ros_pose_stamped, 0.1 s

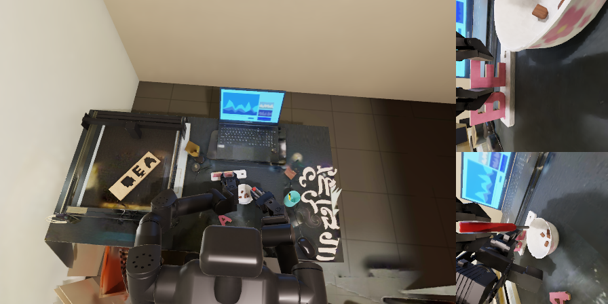R 388 -107 196, 64 46 -62, -62 78 -6, 16. L 508 24 53, 71 12 -70, -17 98 0, 43. Camera 55 17 1363, 41 1 -91, 8 -100 2
right_pose: {position: {x: 0.3883, y: -0.1069, z: 0.1956}, orientation: {x: -0.310, y: 0.845, z: 0.117, w: 0.419}}
right_gripper: {position: 0.0160}
left_pose: {position: {x: 0.5079, y: 0.0242, z: 0.0531}, orientation: {x: -0.081, y: 0.918, z: 0.032, w: 0.387}}
left_gripper: {position: 0.0429}

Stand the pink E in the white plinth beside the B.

right_pose: {position: {x: 0.3884, y: -0.1067, z: 0.1958}, orientation: {x: -0.310, y: 0.845, z: 0.117, w: 0.419}}
right_gripper: {position: 0.0000}
left_pose: {position: {x: 0.5056, y: 0.0251, z: 0.0498}, orientation: {x: -0.082, y: 0.919, z: 0.029, w: 0.384}}
left_gripper: {position: 0.0560}
